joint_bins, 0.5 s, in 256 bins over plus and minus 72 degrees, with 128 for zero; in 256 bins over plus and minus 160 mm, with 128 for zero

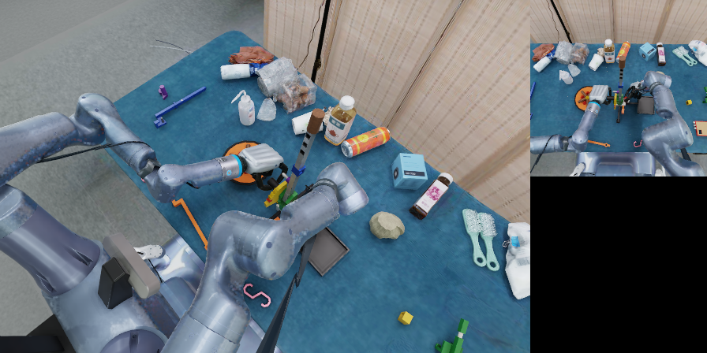R joints 107 -97 -64 -37 55 -48 10, 448 -50 90, -48 73 -49, 68 -5 -73, 31, tips -8 95 117, -22 123 143, -24 79 88, -41 80 80, -57 82 66. L joints -55 -104 -40 -96 10 67 71, 453 32 90, 0 -51 -86, 100 -6 4, 21, tips 0 98 118, 19 117 147, 19 78 80, 37 82 73, 54 83 64. Camera 181 -221 850, 32 34 -89, 73 -68 0

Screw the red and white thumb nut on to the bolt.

133 138 142 99 140 150 97 155 127 125 133 128 136 129 128 128 128 128 128 128 128 128 128 128 128 128 128 128 128 128 0 128 128 128 128 128 128 128 128 128 128 128 128 128 128 128
